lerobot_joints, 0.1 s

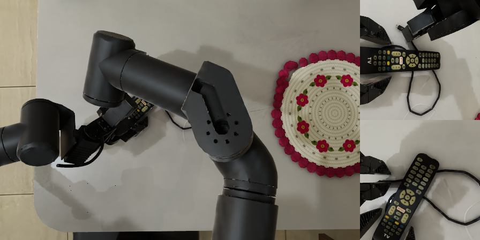R joints -84 -13 105 -74 119 -68 -22, 458 -66 15, 0 0 -100, -95 30 0, 16. L joints -52 29 -82 -107 87 47 44, 372 -65 19, 36 -40 -84, -73 -68 1, 69. Camera 305 -158 902, 4 -4 -100, -1 -100 4
{"right_j1.pos": -83.5, "right_j2.pos": -12.9, "right_j3.pos": 104.9, "right_j4.pos": -73.5, "right_j5.pos": 119.2, "right_j6.pos": -68.0, "right_j7.pos": -21.7, "right_grip.pos": 15, "left_j1.pos": -51.6, "left_j2.pos": 28.8, "left_j3.pos": -81.7, "left_j4.pos": -107.3, "left_j5.pos": 87.0, "left_j6.pos": 47.1, "left_j7.pos": 44.5, "left_grip.pos": 64}

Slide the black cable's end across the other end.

{"right_j1.pos": -84.8, "right_j2.pos": -13.5, "right_j3.pos": 104.4, "right_j4.pos": -75.1, "right_j5.pos": 118.4, "right_j6.pos": -69.3, "right_j7.pos": -21.7, "right_grip.pos": 16, "left_j1.pos": -52.0, "left_j2.pos": 30.2, "left_j3.pos": -81.0, "left_j4.pos": -109.7, "left_j5.pos": 89.1, "left_j6.pos": 47.8, "left_j7.pos": 46.2, "left_grip.pos": 65}
